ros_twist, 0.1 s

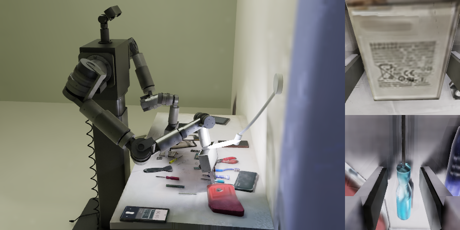R 554 -291 15, 24 -5 -97, 22 98 0, 25. L 313 -27 13, -14 2 -99, -13 -99 0, 63. Camera 511 -1777 869, -9 93 -34, 100 10 0

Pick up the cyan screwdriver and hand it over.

right_twist: {linear: {x: 0.000, y: 0.000, z: 0.000}, angular: {x: 0.00, y: 0.00, z: 0.00}}
right_gripper: {position: 0.019}
left_twist: {linear: {x: 0.000, y: 0.000, z: 0.000}, angular: {x: 0.00, y: 0.00, z: 0.00}}
left_gripper: {position: 0.050}
